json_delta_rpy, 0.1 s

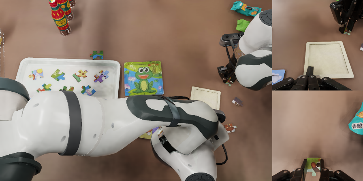R 464 -343 13, 0 0 -100, 15 -99 0, 27. L 323 -199 28, 75 -14 -64, -19 -98 -1, 0. Camera 8 -14 861, 42 3 -91, 4 -100 -1

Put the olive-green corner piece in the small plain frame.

{"right": {"position": {"x": -0.4, "y": 0.0, "z": 0.0}, "grip": 0.00}}
